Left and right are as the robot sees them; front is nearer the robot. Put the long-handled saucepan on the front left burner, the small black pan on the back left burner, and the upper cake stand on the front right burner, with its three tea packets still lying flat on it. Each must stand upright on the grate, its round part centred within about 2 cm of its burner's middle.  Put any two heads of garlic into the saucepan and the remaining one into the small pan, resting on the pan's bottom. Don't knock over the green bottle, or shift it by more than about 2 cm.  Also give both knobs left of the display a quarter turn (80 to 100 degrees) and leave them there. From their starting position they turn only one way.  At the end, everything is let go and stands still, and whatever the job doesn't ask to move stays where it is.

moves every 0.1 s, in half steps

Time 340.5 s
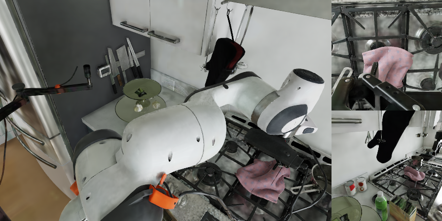C540 R587651364501600507427496568088e482585301

R492518523502498498495
R484536545504498496495
R477548560506496494500
R472556572509496493500
R470558576509498493500
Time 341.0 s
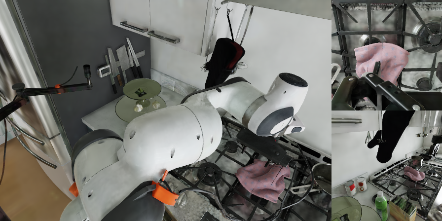C540 R585658372504600509424497565083e482585301

R468554572511500493500
R468552574511500493491
R468552574511498493491
R470550570510498495494
R470552572510498495495
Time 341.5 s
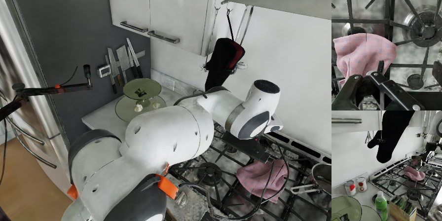C540 R580668385508599513422498563073e482585302

R470556574510500495495
R472554572510500495495
R472556572510500495500
R472556574510500495500
R472552570510500495500
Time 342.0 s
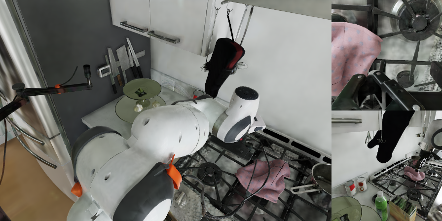C540 R575679398512598518421499561068e484584306

R472554574510498495491
R472554574510498495491
R474552572510498495494
R472554574508500495500
R472554576508500495500
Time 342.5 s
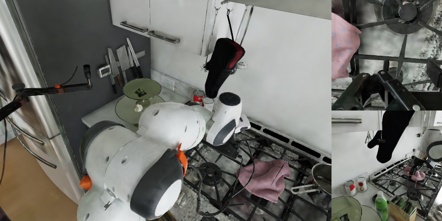C540 R570689411516596523419500558059e488585312

R472552574508500495500
R472550574508498495492
R472548576508498495492
R472544572506498494495
R470542576504498496500
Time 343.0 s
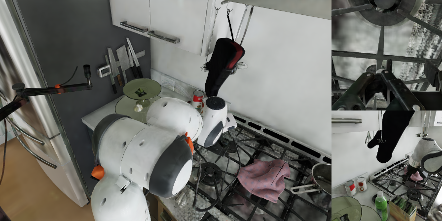C540 R563698425518594528417499556051e492586321

R468538580504498494500
R472532580504498494500
R469526586
R467522586
R469518584502500498500
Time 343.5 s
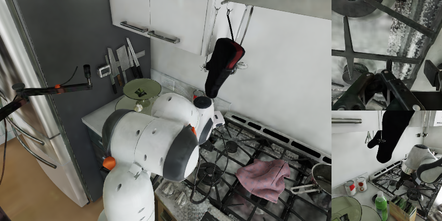C540 R555705438519593530416499555052e496588329

R481512565
R486510557
R490508549502500498500
R490506547
R489506543
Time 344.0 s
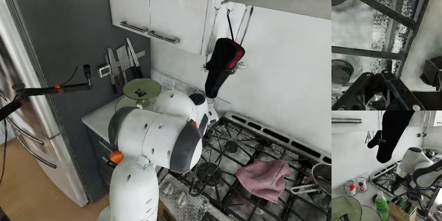C540 R551707446519593531416499554052e498590334

R491504537
R493504534
R496502530500500496500
R496502530
R496502528
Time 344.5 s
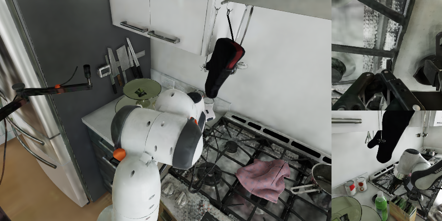C540 R549708450519593531416499553052e499591337

R496500526
R500500520
R503498514
R505498510
R505496510
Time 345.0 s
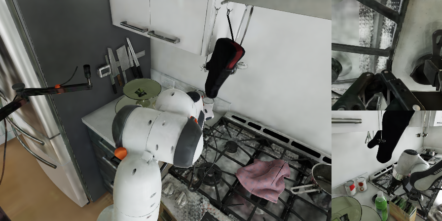C540 R548709452519593532415499553052e499592338

R505496508
R505496508
R504498506
R504500504
hold
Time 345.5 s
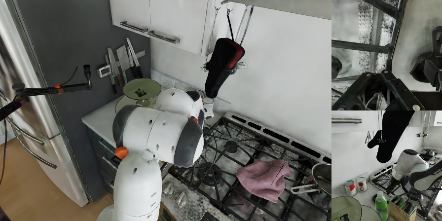C540 R548708453520593532416500554052e500592338

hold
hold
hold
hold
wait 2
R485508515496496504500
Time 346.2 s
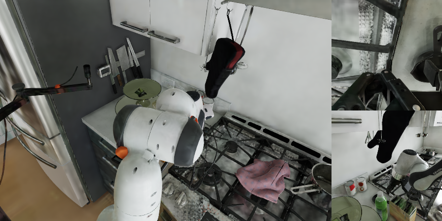C540 R549708454520593532416500554052e500592339

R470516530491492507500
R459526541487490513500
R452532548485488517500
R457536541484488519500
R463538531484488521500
